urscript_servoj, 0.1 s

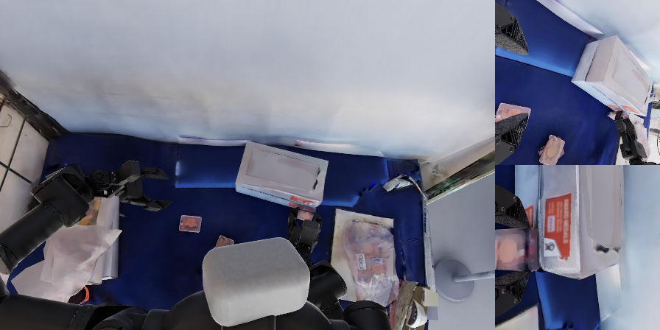R joints 25 -19 23 -123 -27 21 -44, 386 -194 55, 82 -19 -53, -23 -97 0, 56. L joints 76 95 51 -106 50 2 -43, 400 265 173, 19 -71 -68, -97 -25 0, 78. Camera 66 7 1240, 38 1 -93, 5 -100 1
servoj([0.4278, -0.3394, 0.3930, -2.1467, -0.4648, 0.3661, -0.7762]) # right
rq_move(102) # right
servoj([1.3292, 1.6621, 0.8836, -1.8481, 0.8641, 0.0313, -0.7509]) # left
rq_move(41) # left

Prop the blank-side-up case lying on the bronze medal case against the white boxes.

rq_move(68) # right
rq_move(38) # left
